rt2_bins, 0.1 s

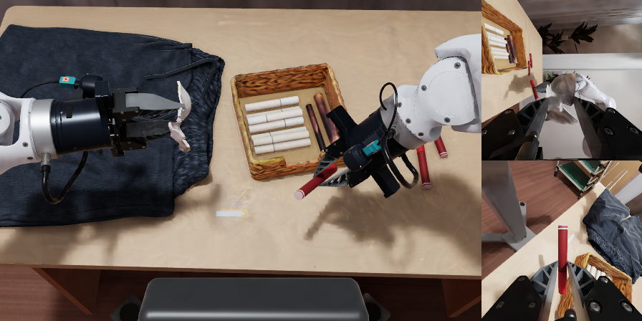R 366 -109 148, -8 59 -80, 75 57 34, 13. L 388 93 274, 14 -99 -8, 1 -8 100, 38. Camera 8 3 851, 48 1 -88, 0 -100 -1

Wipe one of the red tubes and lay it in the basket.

0 131 136 134 140 135 123 255 129 121 128 128 128 128 255
